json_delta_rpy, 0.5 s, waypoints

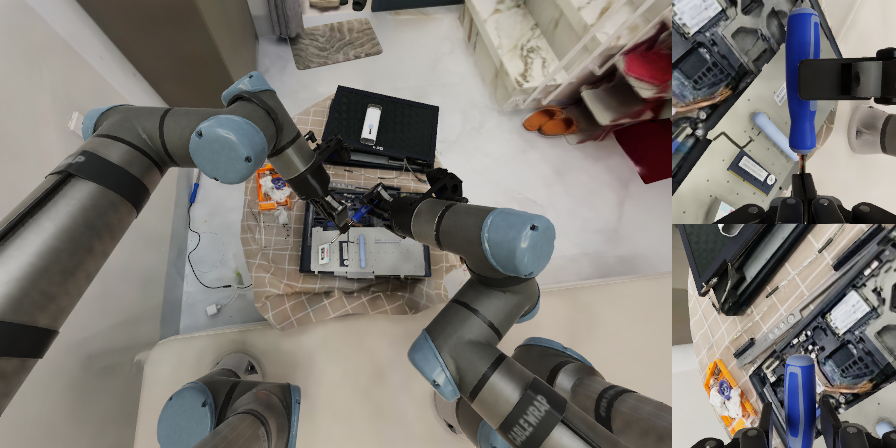R 439 -26 133, 44 51 -74, -47 -57 -67, 36. L 388 30 128, -44 -50 -74, -49 -56 67, 4. Camera 229 24 628, 31 4 -95, 6 -100 -3

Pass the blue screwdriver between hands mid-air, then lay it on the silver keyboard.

{"right": {"position": {"x": 1.0, "y": 1.2, "z": -2.2}, "grip": 0.00}, "left": {"position": {"x": 0.1, "y": 0.3, "z": 0.0}, "grip": 0.00}}
